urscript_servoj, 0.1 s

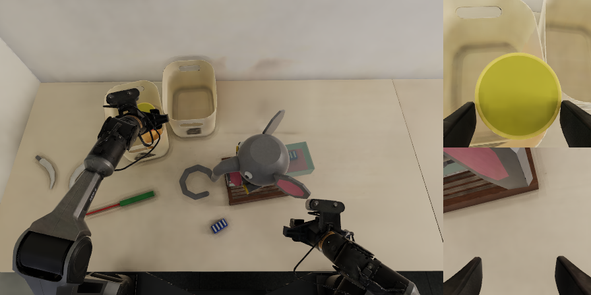R joints 52 45 -25 -21 48 64, 156 -200 145, 47 14 -87, -3 -98 -17, 57. L joints -14 94 -74 17 38 -32, 437 240 218, 62 6 -78, 16 -99 5, 68. Camera 21 8 915, 42 1 -91, 0 -100 -1
servoj([0.9002, 0.7777, -0.4341, -0.3679, 0.8445, 1.1193]) # right
rq_move(101) # right
servoj([-0.2471, 1.6458, -1.2931, 0.2991, 0.6564, -0.5625]) # left
rq_move(73) # left

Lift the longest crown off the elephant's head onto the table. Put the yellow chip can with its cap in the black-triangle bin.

rq_move(104) # right
servoj([-0.2449, 1.6615, -1.2406, 0.2944, 0.6768, -0.5681]) # left
rq_move(136) # left
